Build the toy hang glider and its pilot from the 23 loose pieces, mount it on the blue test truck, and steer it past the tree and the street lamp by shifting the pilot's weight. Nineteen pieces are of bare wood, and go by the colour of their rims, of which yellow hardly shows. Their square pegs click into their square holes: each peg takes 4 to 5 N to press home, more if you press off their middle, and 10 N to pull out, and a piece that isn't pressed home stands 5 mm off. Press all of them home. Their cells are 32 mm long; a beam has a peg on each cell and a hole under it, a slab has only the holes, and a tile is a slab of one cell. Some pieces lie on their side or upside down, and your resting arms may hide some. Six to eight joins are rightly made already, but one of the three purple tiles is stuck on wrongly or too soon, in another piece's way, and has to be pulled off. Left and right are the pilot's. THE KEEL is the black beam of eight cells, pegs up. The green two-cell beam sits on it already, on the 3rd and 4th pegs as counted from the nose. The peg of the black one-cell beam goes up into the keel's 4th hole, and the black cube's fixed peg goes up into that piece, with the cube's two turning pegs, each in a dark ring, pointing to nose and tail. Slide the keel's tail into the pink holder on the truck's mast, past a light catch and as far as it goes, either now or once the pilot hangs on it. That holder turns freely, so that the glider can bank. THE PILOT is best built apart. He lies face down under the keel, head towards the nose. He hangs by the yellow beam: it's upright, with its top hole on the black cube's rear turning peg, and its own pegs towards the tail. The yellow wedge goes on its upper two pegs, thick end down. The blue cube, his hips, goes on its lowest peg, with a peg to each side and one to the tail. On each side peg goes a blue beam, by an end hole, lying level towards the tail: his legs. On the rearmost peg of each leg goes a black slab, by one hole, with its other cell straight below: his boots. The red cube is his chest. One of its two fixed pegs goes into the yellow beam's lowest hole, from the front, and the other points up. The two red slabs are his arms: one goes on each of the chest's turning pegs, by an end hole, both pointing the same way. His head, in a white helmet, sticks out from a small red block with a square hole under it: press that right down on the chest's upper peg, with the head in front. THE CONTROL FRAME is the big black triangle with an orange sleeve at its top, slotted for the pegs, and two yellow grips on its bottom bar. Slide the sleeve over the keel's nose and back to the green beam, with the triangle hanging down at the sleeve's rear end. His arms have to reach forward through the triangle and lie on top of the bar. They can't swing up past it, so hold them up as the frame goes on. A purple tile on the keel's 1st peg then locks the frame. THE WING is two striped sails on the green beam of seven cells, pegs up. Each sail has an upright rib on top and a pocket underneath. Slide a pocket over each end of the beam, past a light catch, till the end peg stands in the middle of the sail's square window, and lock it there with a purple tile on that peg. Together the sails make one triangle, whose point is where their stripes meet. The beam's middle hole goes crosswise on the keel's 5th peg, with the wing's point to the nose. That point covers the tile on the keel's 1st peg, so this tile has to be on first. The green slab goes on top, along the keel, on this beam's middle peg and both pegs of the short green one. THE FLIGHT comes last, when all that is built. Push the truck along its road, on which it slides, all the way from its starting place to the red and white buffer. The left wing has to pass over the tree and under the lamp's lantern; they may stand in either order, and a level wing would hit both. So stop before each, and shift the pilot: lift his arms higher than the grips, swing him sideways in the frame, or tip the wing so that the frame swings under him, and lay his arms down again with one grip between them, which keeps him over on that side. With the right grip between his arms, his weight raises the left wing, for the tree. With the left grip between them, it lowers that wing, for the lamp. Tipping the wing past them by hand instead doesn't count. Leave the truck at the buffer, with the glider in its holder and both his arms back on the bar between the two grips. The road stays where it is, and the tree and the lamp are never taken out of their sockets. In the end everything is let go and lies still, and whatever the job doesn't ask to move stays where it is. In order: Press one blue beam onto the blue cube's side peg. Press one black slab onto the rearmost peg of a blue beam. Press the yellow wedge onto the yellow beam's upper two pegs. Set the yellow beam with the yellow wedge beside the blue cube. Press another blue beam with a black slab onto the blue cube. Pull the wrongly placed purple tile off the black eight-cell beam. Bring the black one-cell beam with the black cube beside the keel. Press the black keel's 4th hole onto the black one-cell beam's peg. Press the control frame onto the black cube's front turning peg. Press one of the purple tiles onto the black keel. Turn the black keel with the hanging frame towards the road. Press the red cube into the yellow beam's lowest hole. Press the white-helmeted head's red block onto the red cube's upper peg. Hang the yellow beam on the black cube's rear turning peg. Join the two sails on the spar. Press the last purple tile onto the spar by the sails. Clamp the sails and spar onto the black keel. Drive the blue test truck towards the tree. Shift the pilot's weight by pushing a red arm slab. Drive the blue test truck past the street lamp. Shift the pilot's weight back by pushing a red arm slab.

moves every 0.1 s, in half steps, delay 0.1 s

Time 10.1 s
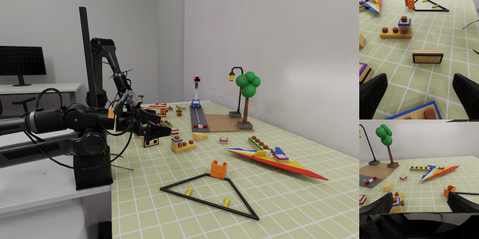C517 R487549392591519535535505407100 L463572444550552431418502443093

L505502472494504500500
L507494486
L505492490
L505494490
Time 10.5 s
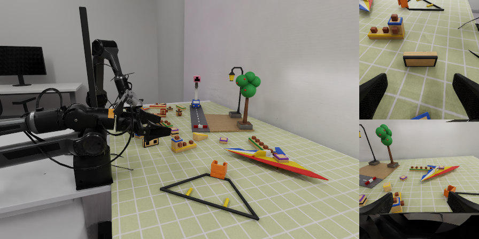C517 R487549392591519535535505407100 L463574440547552429417501445093

L505494490
L505494490
L505492490
L505492490
L502494492
L502496494
L502496494
L502496494
L502496494
L502496494
L502496494
L502496496
L502498498
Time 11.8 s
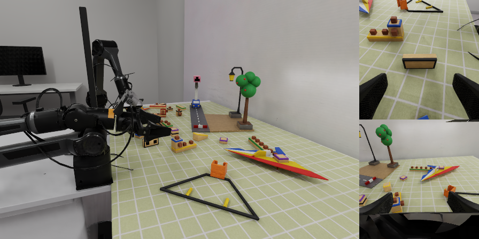C517 R487549392591519535535505407100 L463573440547551428416500445093

hold
hold
L504502494
L509504490
L509506486
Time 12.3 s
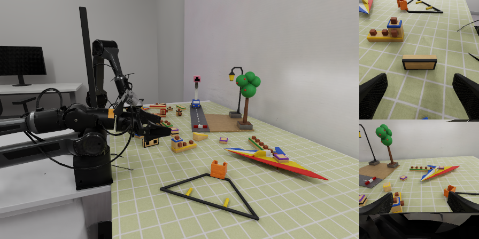C517 R487549392591519535535505407100 L463573439547551428416500445093

L509508486
L509510488502498500500
L509508490
L509508490
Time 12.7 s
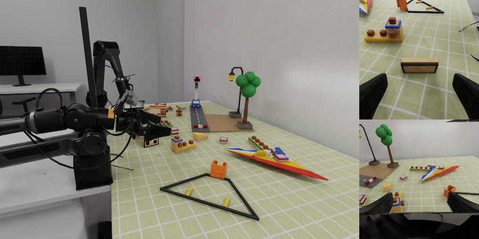C517 R487549392591519535535505407100 L465575437548550428417500445093

L509510490
L509512490
L509512490
L509514490
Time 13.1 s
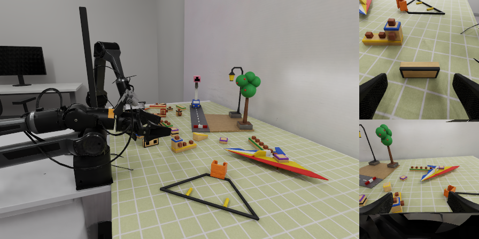C517 R487549392591519535535505407100 L466575434548550428417500445093

L509514490
L509514490
L509514490
L509516490
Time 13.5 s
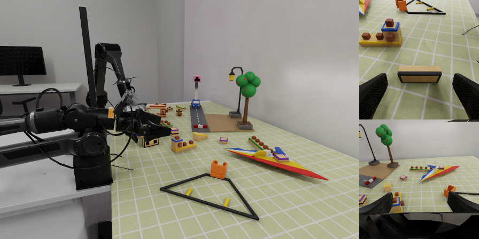C517 R487549392591519535535505407100 L468576432548549428417500445093

L508516492
L506514494
L504512498504498502460
L502510500504498502460
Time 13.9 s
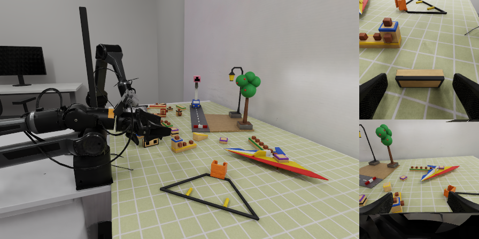C517 R487549392591519535535505407100 L469578430548549428417500445086

L500508502504498502460
L500506504504500502460
L500506504504500502460
L500506504504500502460
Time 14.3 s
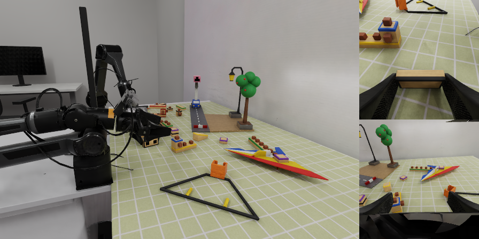C517 R487549392591519535535505407100 L469578430548550428417500444063

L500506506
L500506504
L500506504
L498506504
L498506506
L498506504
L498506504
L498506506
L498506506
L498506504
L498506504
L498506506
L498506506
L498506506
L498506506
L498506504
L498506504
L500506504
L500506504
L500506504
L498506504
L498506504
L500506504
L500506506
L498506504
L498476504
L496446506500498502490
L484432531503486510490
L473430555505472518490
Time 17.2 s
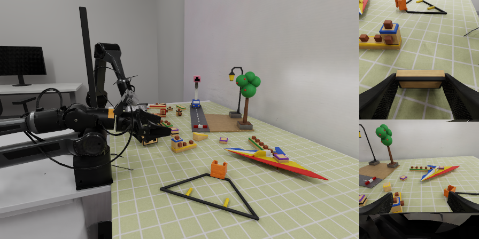C517 R487549392591519535535505407100 L469574431548551429417500444063

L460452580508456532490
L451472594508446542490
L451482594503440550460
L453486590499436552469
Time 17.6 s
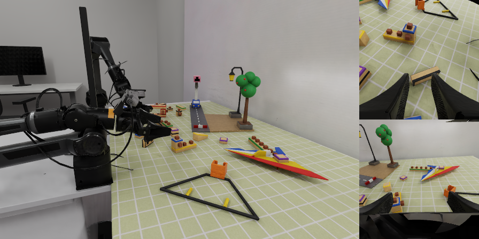C517 R487549392591519535535505407100 L464564442555561443433491426024

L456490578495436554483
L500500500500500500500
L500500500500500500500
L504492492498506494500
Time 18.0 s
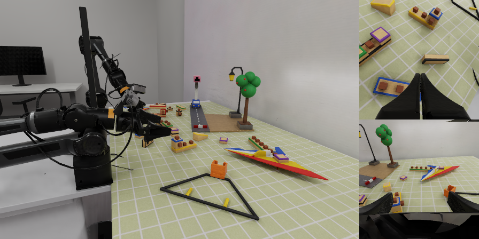C517 R487549392591519535535505407100 L460563450554571455454480413000

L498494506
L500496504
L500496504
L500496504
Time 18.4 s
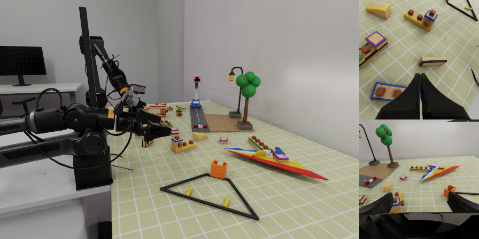C517 R487549392591519535535505407100 L460563449555570454453480414000

L502496508499488510540
L503498514499476518540
L507498522499464528540
L507500524496456534529
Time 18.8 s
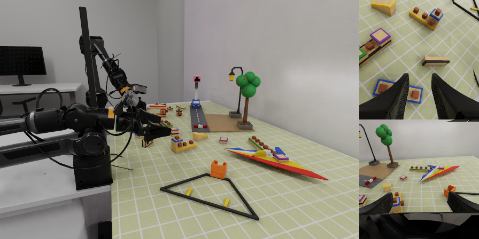C517 R487549392591519535535505407100 L461563451554573458460478411038

L505502526496450542516
L505506528496444548505
L502510530495442554500
L502512534495438556500
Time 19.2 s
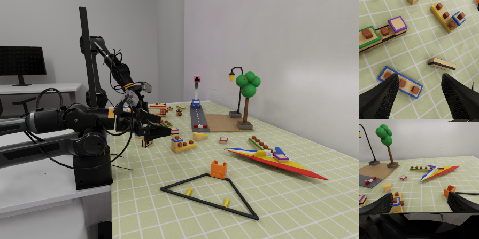C517 R487549392591519535535505407100 L462562454547583470491471405061

L500512534495438558500
L500512532495438558500
L498510530495438560500
L499510528493438560500
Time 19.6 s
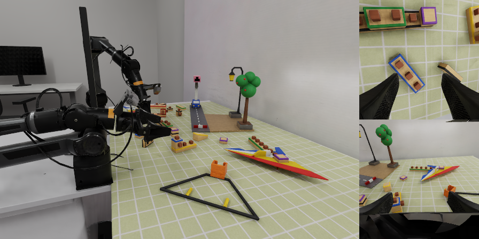C517 R487549392591519535535505407100 L464563459528594481532472410061

L497508528493444558500
L495506526493448556500
L493508522493454552500
L493510518493458550500
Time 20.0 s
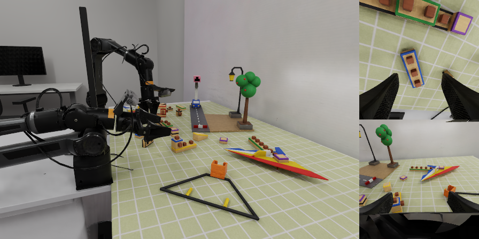C517 R487549392591519535535505407100 L465564463505598483566483426061

L491518512494468542500
L490526505494474534500
L490520501497484522500
L492510502497492512500
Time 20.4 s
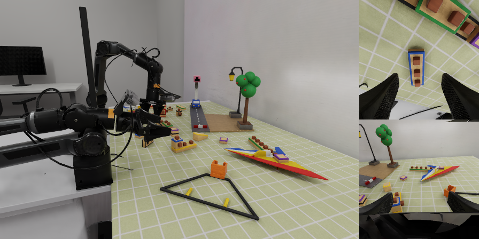C517 R487549392591519535535505407100 L465567465489597479580496440061

L494502502500496506500
L496498502
L494500502
L494500502
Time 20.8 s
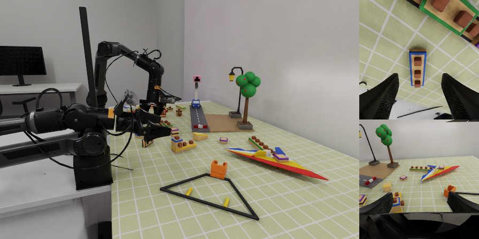C517 R487549392591519535535505407100 L465568465487597479581498441061

L494500502
L494500502
L494500502
L496500502
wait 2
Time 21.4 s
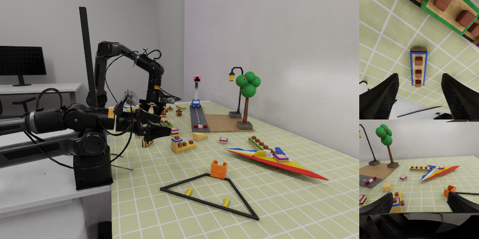C517 R487549392591519535535505407100 L464568465487597479581499442061

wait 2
L498506500
L496510498
L496516496
L494520496
L492524496
L492526494500500502500
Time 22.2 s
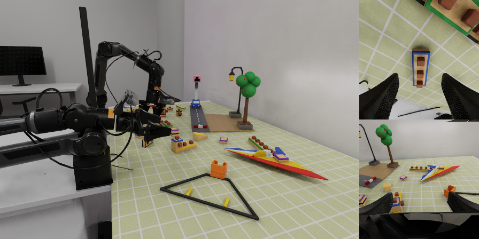C517 R487549392591519535535505407100 L463570465485597479582500442061

L496520494
L494520494
L494520494
L494524492
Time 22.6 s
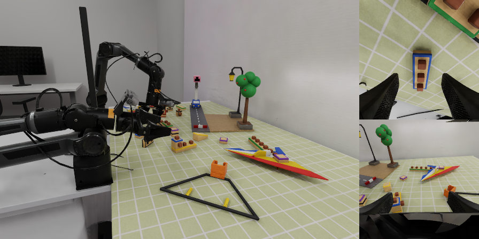C517 R487549392591519535535505407100 L463572465484596479582501443061

L492524492
L492526492
L492524492
L494522492
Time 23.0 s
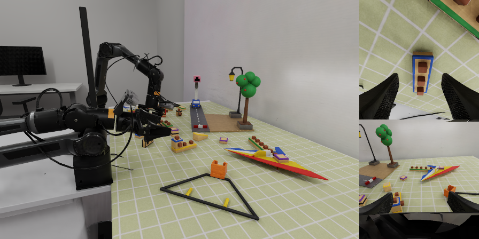C517 R487549392591519535535505407100 L462575464484596479582501443061

L494522494
L494522494500504500500
L492524492
L492526492
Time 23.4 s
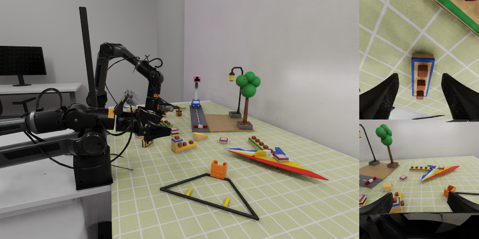C517 R487549392591519535535505407100 L462577464484596479582502443061

L492526492
L492520494
L494514496500504498460
L496508496500504498460
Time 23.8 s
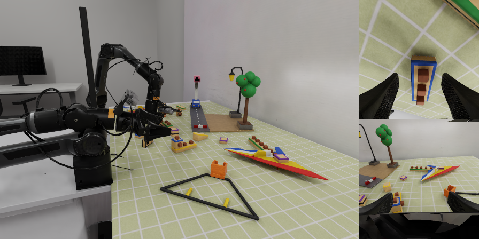C517 R487549392591519535535505407100 L461580463483596479582502443053

L496508498500504498460
L496508498500504500470
L496508498500504500470
L496508498500504500470
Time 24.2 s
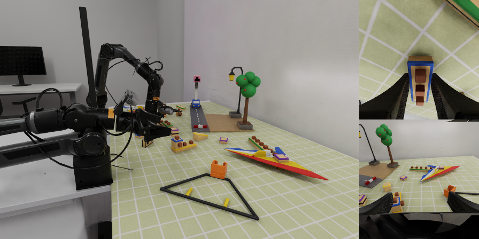C517 R487549392591519535535505407100 L461580463483596479582502443031

L496508496
L498508496
L498508496
L498508498
L498508498
L498508496
L498508496
L498508496
L498508498
L498508496
L496508498
L496506498
L496506498
L496506498
L496506498
L496506498
L496506498
R495504510490492503494 L496506498
R491508520480484507494 L496506498
R484510529465474512500 L496506498
R482510533457468514500 L496506498
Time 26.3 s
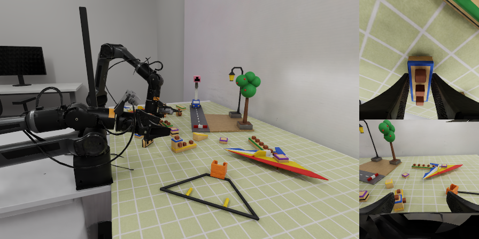C517 R486550394589524539540502408095 L461580463483596478582502442031

R480510535451464514500 L496506498
R480512537449460515500 L496506498
R478514537445456515500 L496506498
R478514537445454513500 L496506498
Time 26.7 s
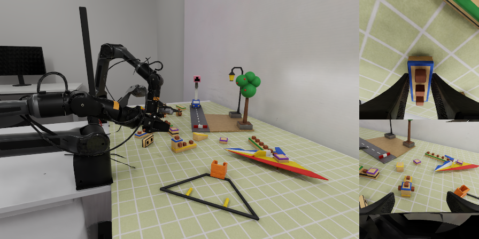C517 R482552400577543548559485420095 L461580463483596478582501442031

R478514537445452511500 L496506498
R480514537445450511500 L496506498
R478512537443448509500 L496506498
R478514537444444507500 L496506498
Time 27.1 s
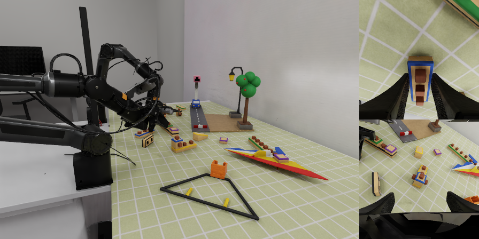C517 R478555406558563551579470446095 L461580463483596478582501442031

R478514539442442505500 L496506498
R476516539442440505500 L496506498
R476514541444440503500 L496506498
R476514539444438501500 L496506498
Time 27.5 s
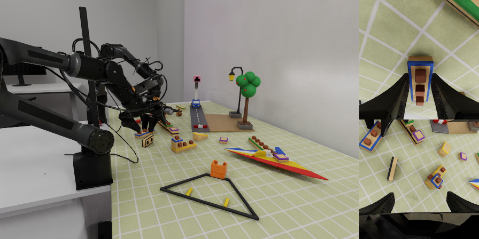C517 R474557413539581544592463485095 L461580463483596479582501442031

R478516539446436499500 L496506498
R478516537446436497500 L496506498
R476516537448434495500 L496506498
R476514539448434495500 L496506498
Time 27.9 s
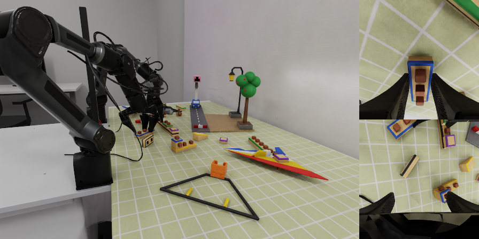C517 R470560420525592530590466528095 L461580463483596479581501442031

R476514539448434495500 L496506498
R478516539448434493500 L496506498
R478514537452436494500 L496506498
R480514535454440492500 L496506498
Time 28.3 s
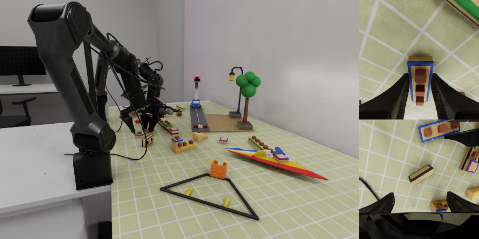C517 R465563427519597511571478567095 L461580463483596478581501442031

R482514531458446492500 L496506498
R486516529462450492500 L496506498
R493526520468460494500 L496506498
R497534516474468495500 L496506498
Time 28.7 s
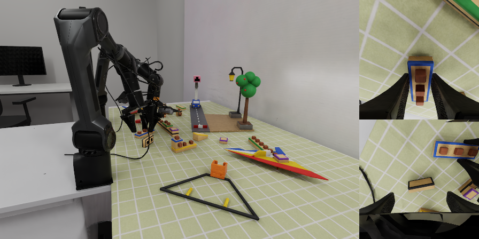C517 R462565433521598497548492588095 L461580463483596478581501442031

R502524506484480497500 L496506498
R502512504492488498500 L496506498
R504502502496494498500 L496506500
R504500502 L496506498
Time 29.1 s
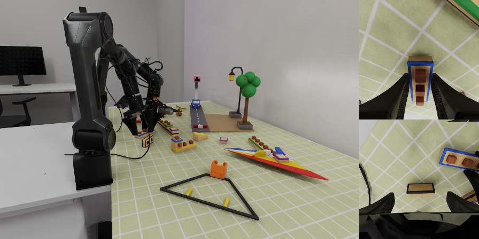C517 R462569434523597491539499592095 L461580463483596478581501442031

R502500504 L496506498
L496506500
L496506500
L496506498
L496506498
L496506498
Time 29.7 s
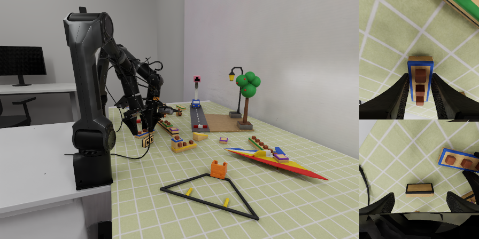C517 R462569435523597491538499593095 L461580463483596478581501442031

L496506500
L496506500
L496506498
L496506498
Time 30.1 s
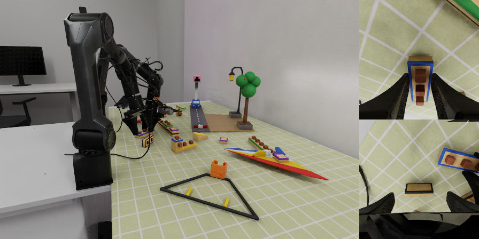C517 R462569435524597491537500593095 L461580463483596478581501442031

L496506500
L496506500
R502506498 L496506498
R504512496 L496506498
R506516496 L496506500
R506520496 L496506500
R506522496 L496506500
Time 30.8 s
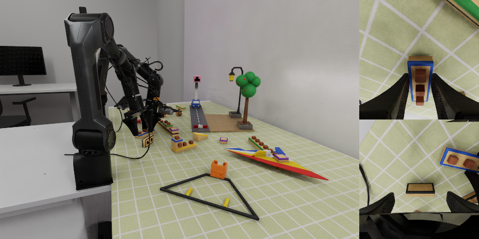C517 R462570434524597490537501593095 L461580463483596478581501442031

R508522496500500500500 L496506500
R508518494 L496506498
R506520494 L496506498
R506520494 L496506500
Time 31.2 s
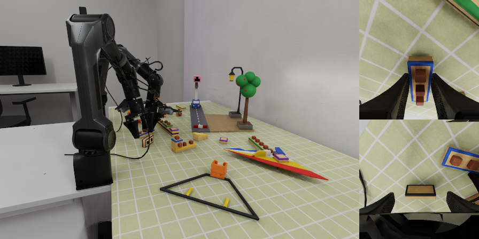C517 R463572434524596489536501593095 L461580463483596478581501442031

R506522494 L496506500
R508522496 L496506500
R508524496 L496506498
R508524496 L496506498
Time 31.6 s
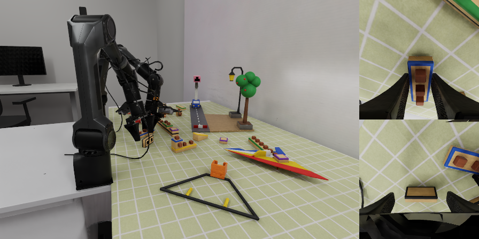C517 R464575433524596489536501593095 L461580463483596478581501442031

R506518496 L496506500
R504518496 L496506500
R504518494 L496506500
R506522494 L496506500
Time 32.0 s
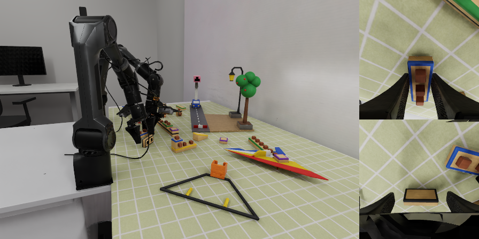C517 R464577433524596489535502594095 L461580463483596478581501442031

R506522494 L496506500
R506522496 L496506498
R504516496500504500460 L496506500
R504510496500504500460 L496506500
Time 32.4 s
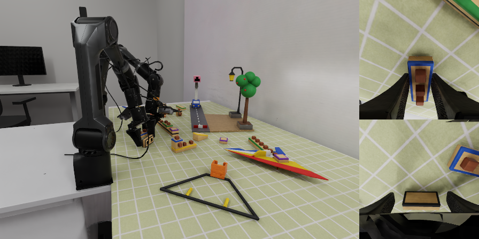C517 R465580433524596489535502594088 L461580463483596478581501442031

R502506496502504500460 L496506500
R502504498502504500460 L496506500
R502504498502504500460 L496506500
R502504496502502500460 L496506500
